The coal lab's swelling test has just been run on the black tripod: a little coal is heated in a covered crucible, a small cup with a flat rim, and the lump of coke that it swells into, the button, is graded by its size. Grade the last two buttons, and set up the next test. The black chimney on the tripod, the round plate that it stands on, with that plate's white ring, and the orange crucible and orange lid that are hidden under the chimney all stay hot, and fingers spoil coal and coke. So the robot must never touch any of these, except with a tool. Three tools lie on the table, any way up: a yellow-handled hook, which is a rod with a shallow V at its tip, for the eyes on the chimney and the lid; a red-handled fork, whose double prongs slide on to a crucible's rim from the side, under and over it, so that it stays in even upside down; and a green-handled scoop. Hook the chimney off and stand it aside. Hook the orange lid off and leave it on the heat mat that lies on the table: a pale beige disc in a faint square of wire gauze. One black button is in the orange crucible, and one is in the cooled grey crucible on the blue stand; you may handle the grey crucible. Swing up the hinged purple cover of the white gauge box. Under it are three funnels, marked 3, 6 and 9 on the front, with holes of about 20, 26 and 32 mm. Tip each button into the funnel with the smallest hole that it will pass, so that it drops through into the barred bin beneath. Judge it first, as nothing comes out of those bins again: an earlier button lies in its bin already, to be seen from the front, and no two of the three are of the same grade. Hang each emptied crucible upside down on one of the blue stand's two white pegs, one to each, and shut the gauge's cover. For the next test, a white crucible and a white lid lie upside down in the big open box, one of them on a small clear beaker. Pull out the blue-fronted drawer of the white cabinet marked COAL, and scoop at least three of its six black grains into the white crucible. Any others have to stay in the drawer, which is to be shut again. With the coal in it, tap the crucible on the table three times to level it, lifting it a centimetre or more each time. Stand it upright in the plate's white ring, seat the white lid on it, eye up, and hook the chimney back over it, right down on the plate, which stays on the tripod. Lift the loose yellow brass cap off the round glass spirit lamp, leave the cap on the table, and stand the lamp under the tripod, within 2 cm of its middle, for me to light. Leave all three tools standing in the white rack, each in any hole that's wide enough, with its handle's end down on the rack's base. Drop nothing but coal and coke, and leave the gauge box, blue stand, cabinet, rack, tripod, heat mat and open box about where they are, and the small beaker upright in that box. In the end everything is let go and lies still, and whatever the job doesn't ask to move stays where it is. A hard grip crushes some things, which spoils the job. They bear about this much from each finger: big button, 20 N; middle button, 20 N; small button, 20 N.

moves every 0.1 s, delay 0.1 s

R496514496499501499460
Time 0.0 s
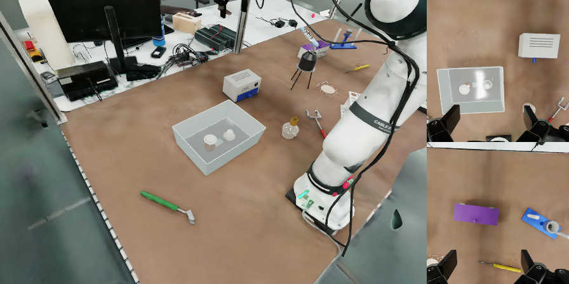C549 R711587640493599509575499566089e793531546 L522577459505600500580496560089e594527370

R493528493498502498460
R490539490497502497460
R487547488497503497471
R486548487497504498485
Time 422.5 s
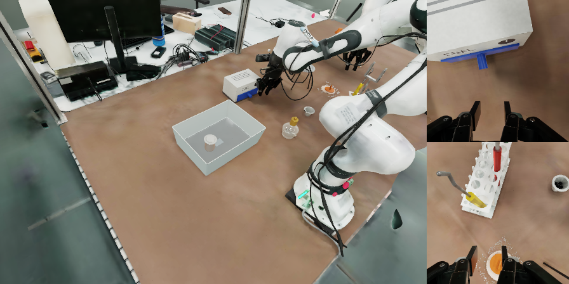C549 R691653517499594466400501503037e793527523 L575675483488599506592508538044e650552400

R509497506503499500500 L558517470488527488528
R508497506 L559514472490529488517
R507497506 L560511474491529487505
R507497506 L559507476492529487500
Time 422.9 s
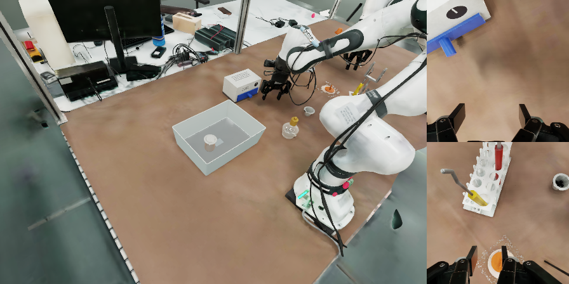C549 R692652518499594466400501504037e793527523 L587681478493600496599507511078e650551398

R507497506 L559505477493530487500
R507497506 L559502478495530487500
R507497506 L559501479495530487500
R507497505 L559499479496530488500
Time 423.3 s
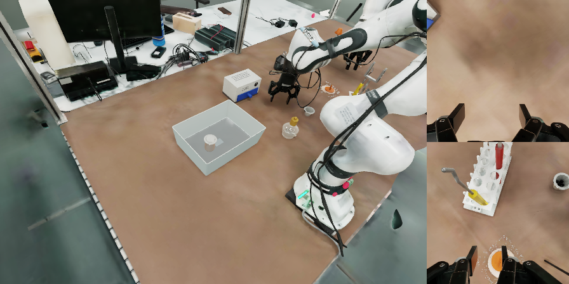C549 R692652518500594467400501503037e794527523 L597682476496600491599503487078e650549396

R506497504 L558498478497530488500
R504498503 L557497479498531489500
R502499502 L556496478499531489500
R501500502 L555495479500531490500
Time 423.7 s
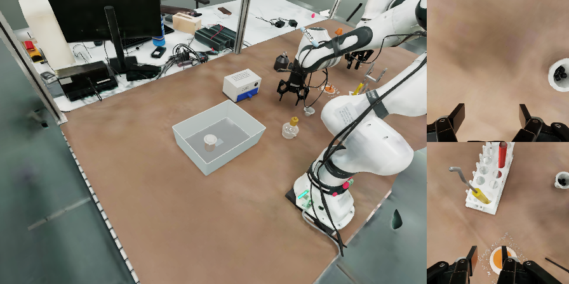C549 R694652519499595468400500503037e795526523 L610681476498599489590497456078e650546392

L554494479501531491500
L553493481503530492500
L552492482503530492500
L549492483503529493500
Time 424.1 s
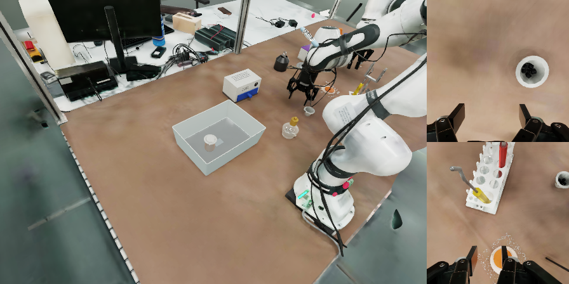C549 R694652519499595468400500503037e796526523 L619679476497600492576497436078e649543388

L544492484503527494500
L539493484503523494500
L530496482501516494500
L526497481500514494500
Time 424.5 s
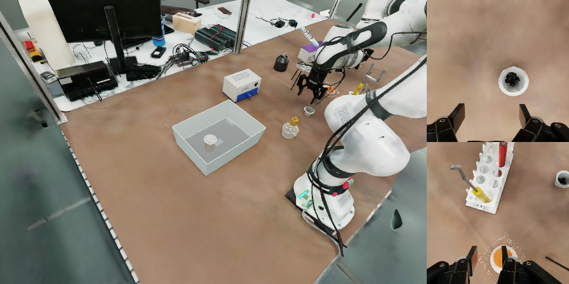C549 R694652519499595468400500503037e796526523 L628676478496600497560500420078e648540384

L523497481500513494500
L522497482501512495500
L523497482501512495500
L523498481500512495500
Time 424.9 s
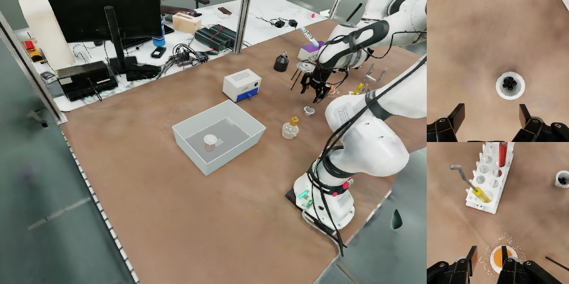C549 R694652519499595468400500503037e796526523 L631674479495600499553502415078e647539382

L522498481500511495500
L520498481500511495500
L518499481499509494500
L515500479498507494500
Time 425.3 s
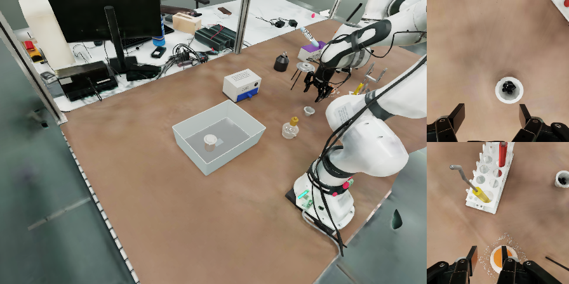C549 R694652519499595468400500503037e796526523 L634673480495600502546504411078e647539381

L513501479498505494500
L513501478498505494500
L513501478498505494500
L512501478498505494500
L512502478498504494500
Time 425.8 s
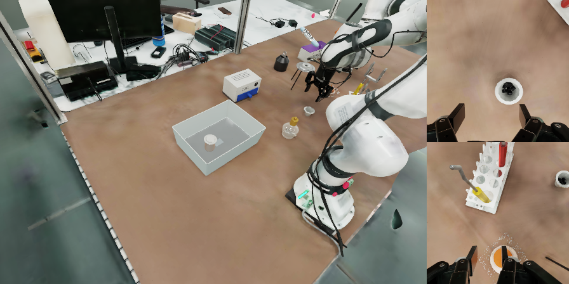C549 R694652519499595468400500503037e796526523 L635673480495600502545504411078e646538381

L512502478498504495500
L512502478498504495500
L513502479498504495500
L513502479498504495500
L513502479498504495500
L513502479498504495500
L500500500500500500500
L500500500
L498499503
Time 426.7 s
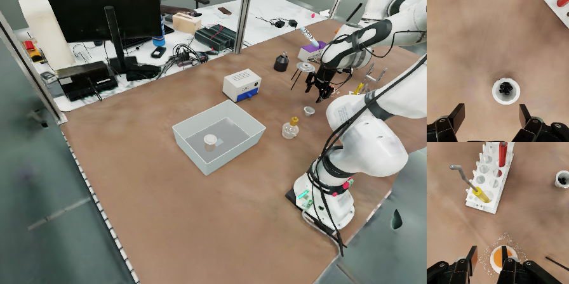C549 R694652519499595468400500503037e796526523 L635673479495600501544503410078e646538381

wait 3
L503501496499501499500
L505501493499501498500
L507501491499501497500
L507501491499501497500
L508501488498502496500
L510501486498502496500
L512501484498503495500
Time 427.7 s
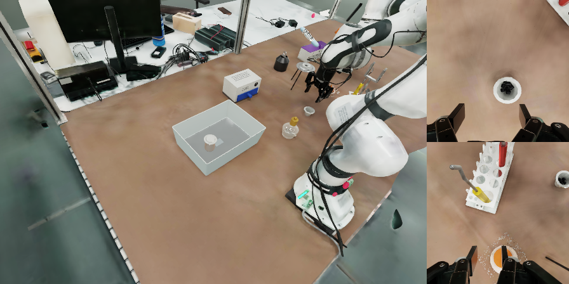C549 R694652519499595468400500503037e796526523 L635673479495600502544504410078e646538381

L513500484498503494500
L511500486498503495500
L509499489499502495500
L508499490499502496500
